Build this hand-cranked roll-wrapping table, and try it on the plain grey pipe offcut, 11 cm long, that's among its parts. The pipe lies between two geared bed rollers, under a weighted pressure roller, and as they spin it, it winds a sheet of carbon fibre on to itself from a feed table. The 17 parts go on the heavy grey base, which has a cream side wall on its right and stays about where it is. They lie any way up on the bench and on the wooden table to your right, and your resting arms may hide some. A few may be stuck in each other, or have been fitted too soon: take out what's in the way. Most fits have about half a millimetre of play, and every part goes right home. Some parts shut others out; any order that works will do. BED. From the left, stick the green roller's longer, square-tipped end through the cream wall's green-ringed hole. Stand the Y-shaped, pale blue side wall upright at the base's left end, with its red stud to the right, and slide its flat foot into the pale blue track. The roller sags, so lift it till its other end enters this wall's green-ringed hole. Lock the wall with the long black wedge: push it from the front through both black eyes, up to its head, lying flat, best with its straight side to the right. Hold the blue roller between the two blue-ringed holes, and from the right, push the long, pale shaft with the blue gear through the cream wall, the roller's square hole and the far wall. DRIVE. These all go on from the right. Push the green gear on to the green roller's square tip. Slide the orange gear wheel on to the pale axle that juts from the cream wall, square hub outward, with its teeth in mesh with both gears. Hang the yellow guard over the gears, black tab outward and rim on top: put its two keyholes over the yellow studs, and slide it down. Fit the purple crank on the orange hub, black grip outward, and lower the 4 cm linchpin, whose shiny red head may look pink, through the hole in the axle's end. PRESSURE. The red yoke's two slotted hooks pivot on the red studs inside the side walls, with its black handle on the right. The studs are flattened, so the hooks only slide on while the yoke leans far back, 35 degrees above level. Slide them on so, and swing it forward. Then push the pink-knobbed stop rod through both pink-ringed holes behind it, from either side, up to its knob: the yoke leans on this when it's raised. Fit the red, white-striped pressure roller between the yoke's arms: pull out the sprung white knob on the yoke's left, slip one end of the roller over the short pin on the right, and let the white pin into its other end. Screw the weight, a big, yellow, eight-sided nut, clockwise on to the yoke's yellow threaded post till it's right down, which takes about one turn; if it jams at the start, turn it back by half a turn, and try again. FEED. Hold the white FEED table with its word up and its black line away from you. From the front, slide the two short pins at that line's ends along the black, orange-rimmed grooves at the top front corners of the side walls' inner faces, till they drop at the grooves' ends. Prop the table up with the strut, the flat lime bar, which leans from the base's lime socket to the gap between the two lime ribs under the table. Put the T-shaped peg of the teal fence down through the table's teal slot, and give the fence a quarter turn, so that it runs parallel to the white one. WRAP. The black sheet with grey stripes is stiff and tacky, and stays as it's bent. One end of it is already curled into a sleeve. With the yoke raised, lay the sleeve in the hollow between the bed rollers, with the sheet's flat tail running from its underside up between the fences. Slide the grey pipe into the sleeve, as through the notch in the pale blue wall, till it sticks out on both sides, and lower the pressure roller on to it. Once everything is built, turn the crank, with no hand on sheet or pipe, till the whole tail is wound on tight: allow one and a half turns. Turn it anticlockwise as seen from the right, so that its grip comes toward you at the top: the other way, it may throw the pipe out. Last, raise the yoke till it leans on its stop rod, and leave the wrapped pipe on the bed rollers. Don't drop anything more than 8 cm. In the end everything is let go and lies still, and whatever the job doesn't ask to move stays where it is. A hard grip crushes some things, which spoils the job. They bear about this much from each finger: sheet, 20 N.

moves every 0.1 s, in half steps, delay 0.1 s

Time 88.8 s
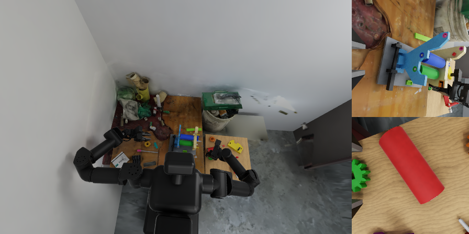C562 R589864336500600500591500460053e622770271 L453803363577563509511500401029e376730289

R499502498500500500475
R499502498500500500485
R499502498498500501485
R499502498498500501485
